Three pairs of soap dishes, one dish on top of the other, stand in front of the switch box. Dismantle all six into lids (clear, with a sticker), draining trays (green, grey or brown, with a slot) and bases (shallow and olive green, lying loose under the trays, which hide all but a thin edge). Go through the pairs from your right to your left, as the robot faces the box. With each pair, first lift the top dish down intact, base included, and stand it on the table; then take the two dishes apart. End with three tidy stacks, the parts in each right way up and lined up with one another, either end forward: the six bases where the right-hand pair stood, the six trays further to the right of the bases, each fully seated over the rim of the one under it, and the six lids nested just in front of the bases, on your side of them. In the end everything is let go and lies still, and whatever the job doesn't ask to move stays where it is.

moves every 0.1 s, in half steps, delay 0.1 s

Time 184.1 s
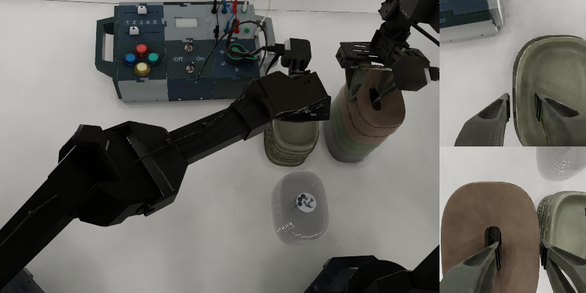C566 R579652345494594465400492496038 L543670346500594533600502495024

R500508500
R500508500
R500506500
R500506500
R500510500
R500514500
R500514498
R500514498
R500510500500498502514
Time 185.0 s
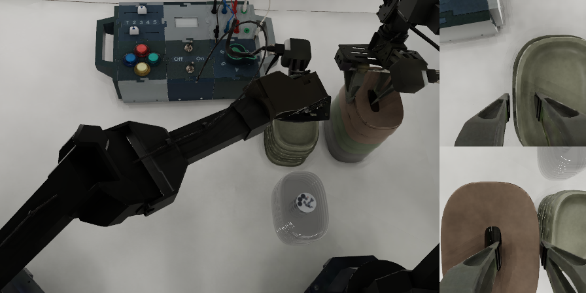C566 R579654345494594465400492496038 L543670346500594533600502495024

R500508500498498502509
R500506500498500500505
hold
hold
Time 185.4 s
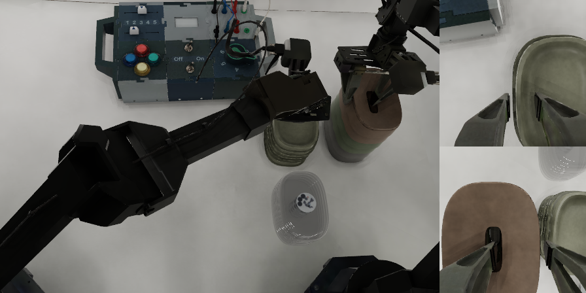C566 R579654345494593465401491495047 L543670346500594533600502495024

hold
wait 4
R498494502
R498488502
R498472506
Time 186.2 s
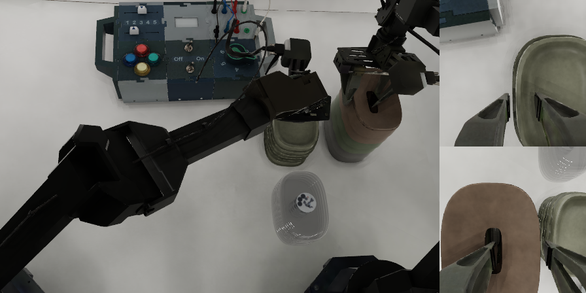C566 R579655344494593463401491495047 L543670346500594533600502495024

R499454510
R499442510
R500432508
R500446504506500500500
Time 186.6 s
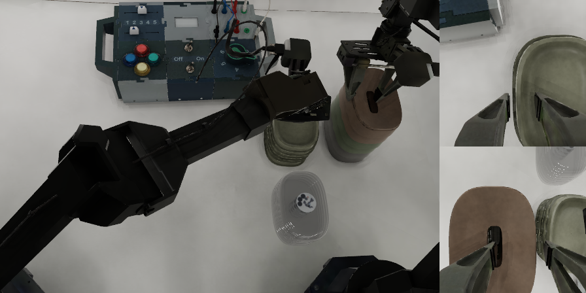C566 R579648345494592462401491495047 L543670346500594533600502495024

R498464500506500500500
R498480500506500498500
R498484502
R498486502
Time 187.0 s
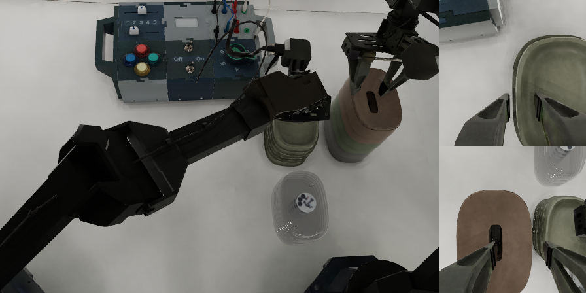C566 R579645345494593463401491495047 L543670346500594533600502495024

R498488500
R498488502
R498488500
R498492500
R498496500
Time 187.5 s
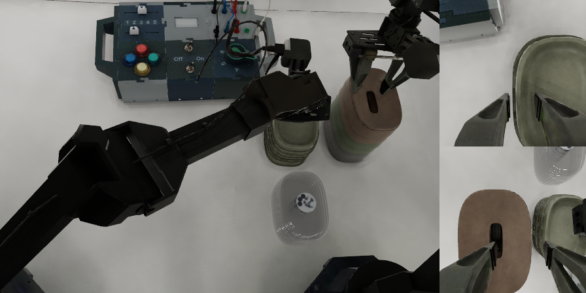C566 R579644345494593464400492495047 L543670346500594533600502495024

hold
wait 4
R502472502 L498462502
R506446504 L496426504
R508424500502502500504 L472382501502500498512
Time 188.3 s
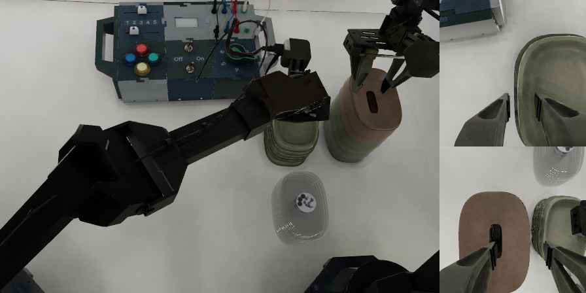C566 R579640345494593463400492495047 L542667346498595532600504495024

R510416493 L448354497502502496512
R505450476502500500509 L400368489502500496523
R500488462502500500507 L360394487500498498518
R500528464500500500507 L370444491500498500518
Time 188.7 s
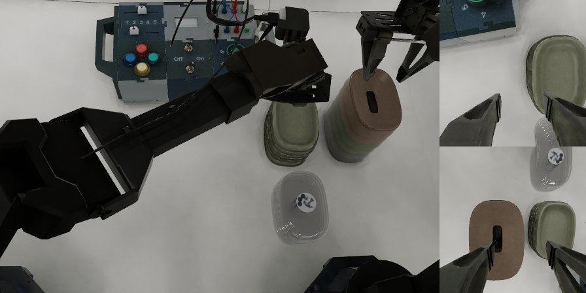C566 R579631341494593464400492494056 L529645343500594533600502493051

R501550474 L398484497500498500510
R503538486 L446510495498500500505
R504520494 L476508499
R504508498 L492504500
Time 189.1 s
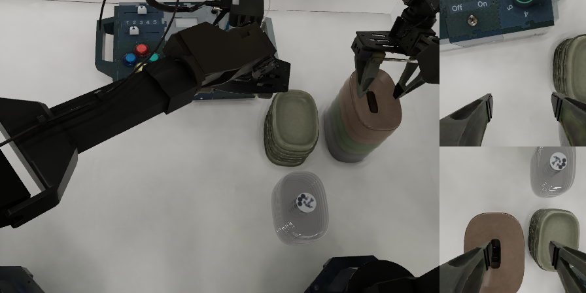C566 R579636338494593464400492495059 L517642342500594533600502494060

R504504500 L494502502
R504502500 L494504502
R504502500 L494504504
R504502500 L496502504
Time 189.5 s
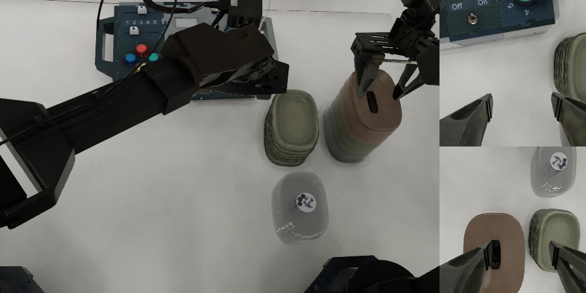C566 R579637338494593464400492495059 L517642342501594533600501494060

L496500502
hold
hold
hold
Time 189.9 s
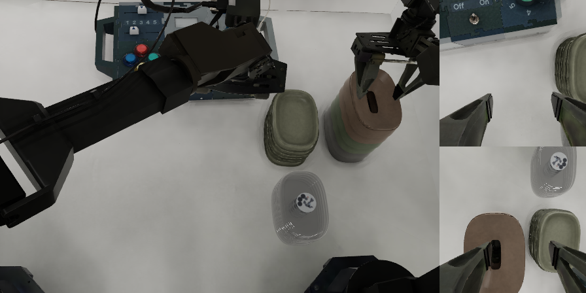C566 R579637338494593464400492495059 L516642342500595533600502494060

hold
hold
hold
hold
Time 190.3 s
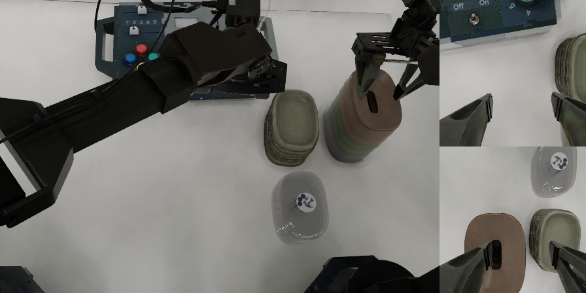C566 R579637338494593464400492495059 L516642342501595533600501494060

hold
hold
hold
hold
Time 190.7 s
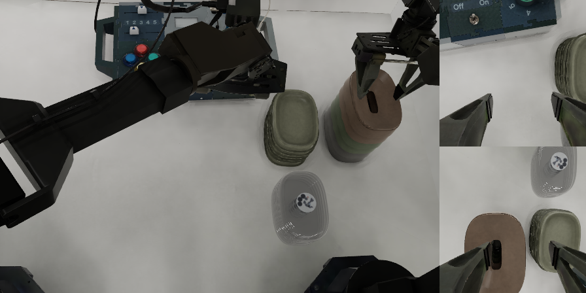C566 R579637338494593464400492495059 L516642342501595533600501494060

hold
hold
hold
hold
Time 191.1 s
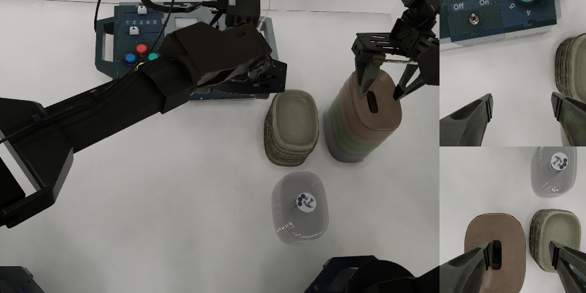C566 R579637338494593464400492495059 L516642342501595533600501494060

done
